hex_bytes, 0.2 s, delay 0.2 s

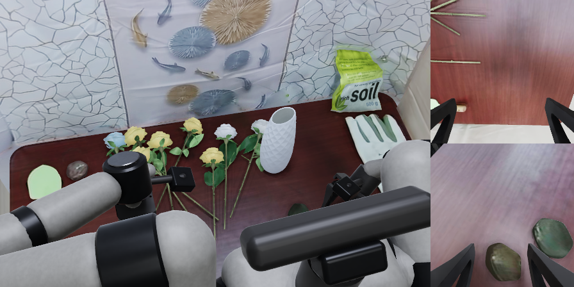R 260 1083 515, -56 66 -49, -65 1 76, 52. L -146 914 445, -1 100 -1, 26 -1 -97, 89. Camera 1138, 0 83 55, 100 0 0

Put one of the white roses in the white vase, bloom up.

8018147E78017ED7FA9FE80080080080080080002C
